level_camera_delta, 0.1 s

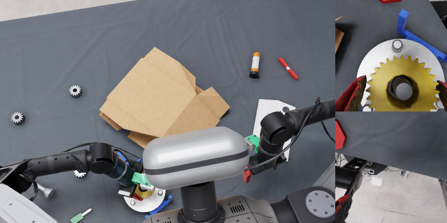R 278 1131 246, 2 96 -29, 90 11 41, 98. L -75 1207 224, 47 86 -17, -32 -1 -95, 72. Camera 1287, 0 93 37, 100 0 0

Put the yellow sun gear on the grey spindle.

L500517500501500500459
